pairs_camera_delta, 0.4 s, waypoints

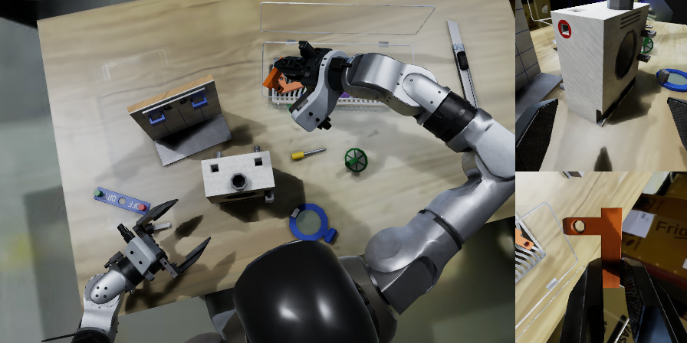R 40 -163 795, -72 -22 66, -58 -34 -74, 12. L -114 86 839, 74 -62 25, 67 73 -14, 80. Camera 931, 0 -17 -99

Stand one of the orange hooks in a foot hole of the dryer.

R: position x=-30 y=+40 z=-25 rotation rx=+9.0 ry=-21.0 rz=-17.6 grip=-12 | L: position x=+0 y=+0 z=+0 rotation rx=+0.0 ry=+0.1 rz=+0.0 grip=+1
